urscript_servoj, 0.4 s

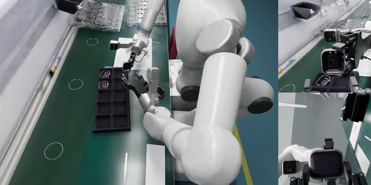R joints 54 52 -113 -92 125 3 60, 299 -13 177, 14 97 17, 22 14 -97, 52. L joints -44 66 110 -112 -18 -39 24, 285 59 174, 52 -86 0, -83 -50 -25, 59. Camera 199 689 818, 5 -64 -77, -100 -8 0
servoj([0.9390, 0.9057, -1.9736, -1.6118, 2.1789, 0.0606, 1.0397]) # right
rq_move(66) # right
servoj([-0.7748, 1.1500, 1.9238, -1.9549, -0.3055, -0.6800, 0.4149]) # left
rq_move(40) # left

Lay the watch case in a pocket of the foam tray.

servoj([0.9374, 0.9061, -1.9716, -1.6117, 2.1778, 0.0615, 1.0391]) # right
rq_move(116) # right
servoj([-0.8053, 1.0808, 1.9099, -1.9210, -0.3476, -0.6621, 0.3500]) # left
rq_move(44) # left
